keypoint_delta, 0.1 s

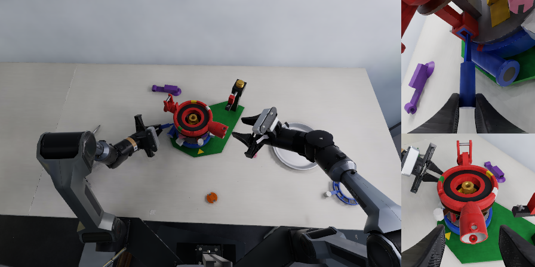R 120 639 315, -73 49 47, 54 0 84, 51. L -165 812 397, 53 49 69, 21 71 -67, 14. Camera 871, 0 91 42, 100 0 0

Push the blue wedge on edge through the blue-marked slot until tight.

R500500500498500496502500504 L503500505497488511503508491
